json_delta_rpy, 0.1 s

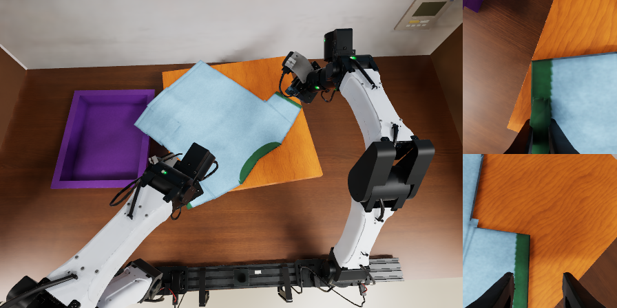R 528 -180 154, 42 40 -81, 79 -61 11, 36. L 223 161 119, 20 19 -96, 47 -88 -7, 11. Camera 66 28 794, 36 -2 -93, -4 -100 0

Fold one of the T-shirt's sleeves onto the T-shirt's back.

{"right": {"position": {"x": -1.5, "y": 1.0, "z": -6.9}, "rotation": {"roll": -0.1, "pitch": 0.1, "yaw": 0.0}}, "left": {"grip": 0.00}}
